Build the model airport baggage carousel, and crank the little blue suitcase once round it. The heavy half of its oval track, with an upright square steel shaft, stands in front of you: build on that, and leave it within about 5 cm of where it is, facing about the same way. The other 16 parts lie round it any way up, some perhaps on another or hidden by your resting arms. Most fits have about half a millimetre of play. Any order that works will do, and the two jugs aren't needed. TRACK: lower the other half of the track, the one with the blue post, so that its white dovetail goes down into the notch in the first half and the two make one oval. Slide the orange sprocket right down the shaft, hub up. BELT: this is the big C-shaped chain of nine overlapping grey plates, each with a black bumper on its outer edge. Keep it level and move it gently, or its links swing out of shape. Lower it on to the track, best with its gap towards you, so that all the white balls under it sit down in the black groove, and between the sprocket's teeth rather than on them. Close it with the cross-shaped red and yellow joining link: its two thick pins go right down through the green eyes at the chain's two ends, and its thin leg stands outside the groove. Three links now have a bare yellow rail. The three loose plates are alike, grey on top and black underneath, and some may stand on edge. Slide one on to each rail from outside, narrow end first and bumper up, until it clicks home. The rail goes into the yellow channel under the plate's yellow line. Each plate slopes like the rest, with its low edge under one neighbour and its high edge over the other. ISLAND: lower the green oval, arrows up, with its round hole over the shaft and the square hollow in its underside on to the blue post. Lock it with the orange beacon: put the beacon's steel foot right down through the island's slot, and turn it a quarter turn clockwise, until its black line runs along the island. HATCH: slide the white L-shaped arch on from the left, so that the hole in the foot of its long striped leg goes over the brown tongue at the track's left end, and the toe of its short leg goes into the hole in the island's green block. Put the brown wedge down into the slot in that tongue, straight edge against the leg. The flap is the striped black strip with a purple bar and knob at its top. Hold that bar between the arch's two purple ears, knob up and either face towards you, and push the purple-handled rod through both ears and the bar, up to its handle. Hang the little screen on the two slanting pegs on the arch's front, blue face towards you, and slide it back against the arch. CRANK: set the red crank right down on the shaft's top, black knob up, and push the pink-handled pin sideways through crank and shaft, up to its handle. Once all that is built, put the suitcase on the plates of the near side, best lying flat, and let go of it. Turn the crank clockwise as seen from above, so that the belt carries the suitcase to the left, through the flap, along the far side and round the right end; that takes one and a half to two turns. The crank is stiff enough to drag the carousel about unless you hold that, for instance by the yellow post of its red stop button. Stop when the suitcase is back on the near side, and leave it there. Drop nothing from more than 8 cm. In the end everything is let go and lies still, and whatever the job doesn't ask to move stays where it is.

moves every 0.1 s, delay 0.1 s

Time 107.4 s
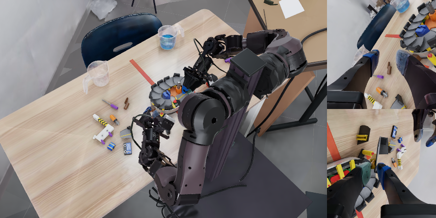C558 R523734417447563443439425474008e600687437 L494730396506509599566574489024e515696308

R500501498 L503500503502509509500
L499500502501503504500
hold
hold
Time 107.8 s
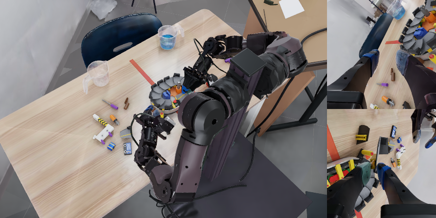C558 R523735416447563443438425475008e600688437 L494730397510508599561578487024e513697309

hold
hold
hold
hold
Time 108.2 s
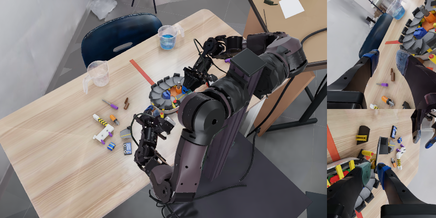C558 R523735416447563443438425475008e600688436 L494730397510508599561578487024e513697309

hold
L503499501501506505500
L506499503502512511500
L505499505502514513500
L504498505502515513500
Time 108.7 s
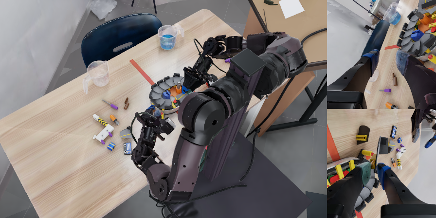C558 R523735416447563443438425475008e600688436 L497730397523509597549585481024e509697311

L504497505502515513500
L504498506502515513500
L505498506501515513500
L504498506501515512500
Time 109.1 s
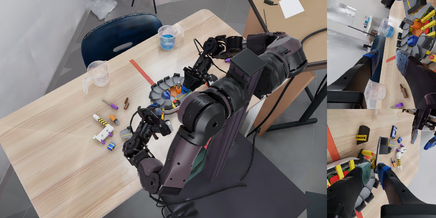C558 R523735416447563443438425475008e600688436 L499730399542513590528592473024e503697315

L504497505500515512500
L504498506500515513500
L504497506499515513500
L504498505498515512500
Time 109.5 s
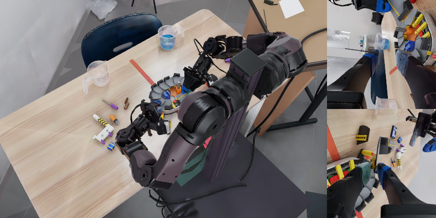C558 R523735416447563443438425475008e600688436 L501730401558522578505595469024e498696320

L504497505498515512500
L505497506498515512500
L505497506497515512500
L505496506496515512500
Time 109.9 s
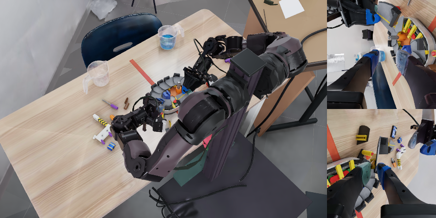C558 R523735416447563443438425475008e600688436 L504730402569537562482592466024e492695325

L505496507496514513500
L505496507497514513500
L506496506496515512500
L506496507495514512500
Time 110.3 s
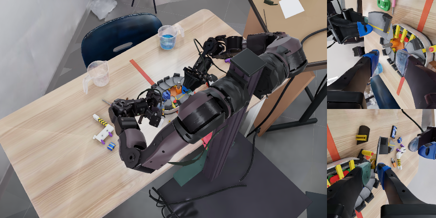C558 R523735416447563443438425475008e600688436 L505730403572554544458584464024e487693332

L507495508495514512500e484488522
L508495508494514512500e484485524
L505496507493513513500
L504495508494513513500
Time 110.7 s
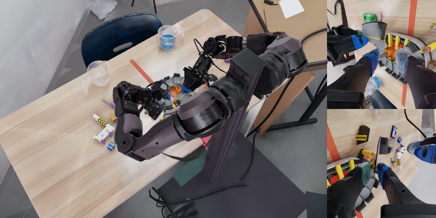C558 R523735416447563443438425475008e600688436 L507730405567570523438571465024e483690340

L507495507495511510500
L506496507496509508500e491486520
L504497504498505504500e493488512
L501497503
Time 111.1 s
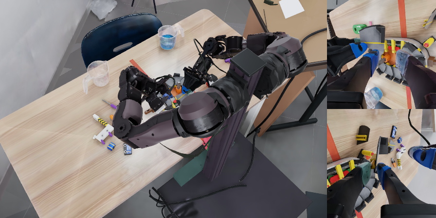C558 R523735416447563443438425475008e600688436 L509729406561579510427561470024e480687347

L501498502
L502499501
L502499502
L501499502
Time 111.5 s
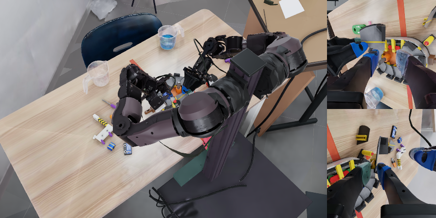C558 R523735416447563443438425475008e600688436 L509729407561579510426561470024e480686348

hold
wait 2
L507505502501499501500
L512510504
L511508500
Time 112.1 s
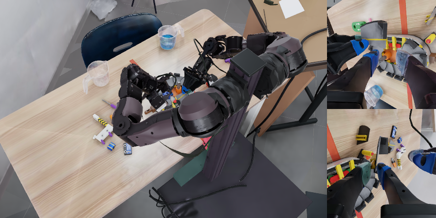C558 R523735416447563443438425475008e600688436 L511730408560579513427560469024e480686348

L509508500500500500500e497495502
L508509501e496492502
L506508499
L502504500
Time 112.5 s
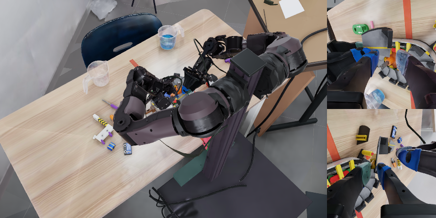C558 R523735416447563443438425475008e600688436 L514733409560579513427561469024e480686349

L503504500
L504506500
L505507500
L505508499
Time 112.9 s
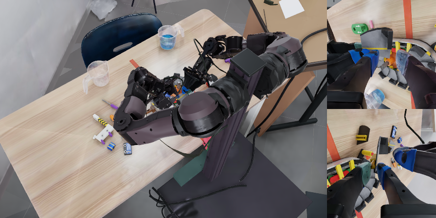C558 R523735416447563443438425475008e600688436 L516734409560579513426561470024e480686350

L505508499e500499502
L503505499e499498501
L501502500500501500477
L499500501501500500477
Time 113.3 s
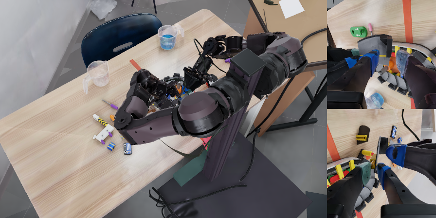C558 R523735416447563443438425475008e600688436 L517737409560579512426560469010e480686350

L500500501501500500491
L500499501501500499495
L500499501501500499495
L500499501501500499495
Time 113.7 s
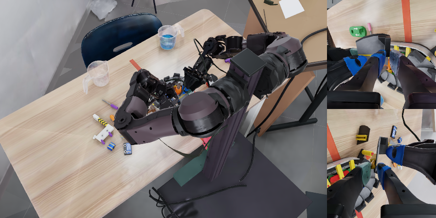C558 R523735417447563443438425475008e600688436 L517737409560579512426560469006e480686350

hold
hold
hold
hold
